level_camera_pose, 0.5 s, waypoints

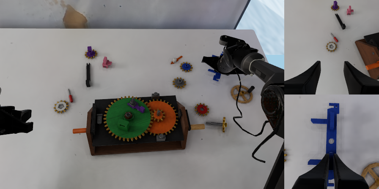R 325 629 509, 18 87 45, 93 0 -37, 7. L -310 483 237, 14 75 65, 98 0 -21, 41. Camera 683, 2 85 52, 100 -2 0
R581657377518587545593500463007 L422621309514575565598500479041

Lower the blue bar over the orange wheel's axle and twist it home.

R577654376518587546593501463000 L422621309514575565598500479042
